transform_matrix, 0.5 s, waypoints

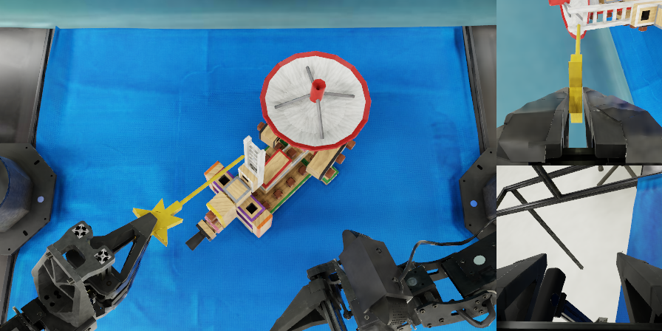R -233 -33 284, -40 87 -28, 85 24 -46, 51. L -103 112 328, 66 -64 -39, -28 27 -92, 8. Camera -174 -5 791, 30 2 -95, 2 -100 -2
right matrix: 0.337 0.853 -0.398 -0.233 0.428 0.238 0.872 -0.033 0.839 -0.464 -0.285 0.284; gripper: 0.051
left matrix: -0.697 -0.283 0.659 -0.103 -0.717 0.268 -0.643 0.112 0.005 -0.921 -0.390 0.328; gripper: 0.008

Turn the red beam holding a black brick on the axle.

right matrix: 0.335 0.925 0.179 -0.082 0.174 -0.247 0.953 -0.084 0.926 -0.288 -0.244 0.213; gripper: 0.052
left matrix: -0.700 -0.274 0.660 -0.100 -0.715 0.271 -0.645 0.109 -0.002 -0.923 -0.386 0.329; gripper: 0.000
